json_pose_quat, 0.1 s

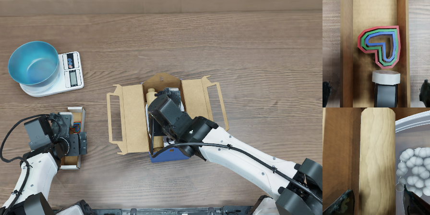R 289 36 127, 49 37 -79, 12 -92 -36, 44. L 254 322 30, 45 -1 -89, -1 -100 1, 82. Camera 26 22 900, 36 0 -93, -2 -100 -1
{"right": {"position": [0.289, 0.036, 0.127], "rotation": [0.195, -0.945, -0.009, -0.260], "gripper": 0.044}, "left": {"position": [0.254, 0.322, 0.030], "rotation": [0.006, 0.973, -0.003, 0.232], "gripper": 0.082}}

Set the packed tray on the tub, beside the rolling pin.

{"right": {"position": [0.298, 0.030, 0.173], "rotation": [0.202, -0.940, -0.006, -0.274]}, "left": {"position": [0.254, 0.322, 0.031], "rotation": [0.001, 0.973, -0.002, 0.231]}}
